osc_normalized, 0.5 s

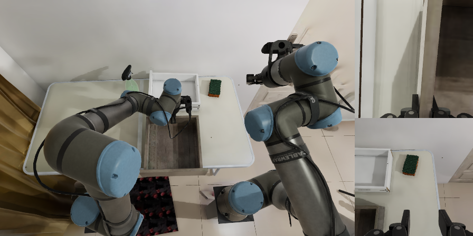R 373 -358 440, 51 1 -86, -2 -100 -3, 39. L 441 -40 69, 5 1 -100, -100 -3 -5, 14. Camera -84 -40 1028, 48 -2 -88, -6 -100 -1

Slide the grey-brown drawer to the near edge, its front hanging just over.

[0.000, 0.000, 0.000, 0.000, 0.000, 0.000, 0.11, 0.004, -0.187, -0.001, 0.000, 0.000, 0.000, 1.00]
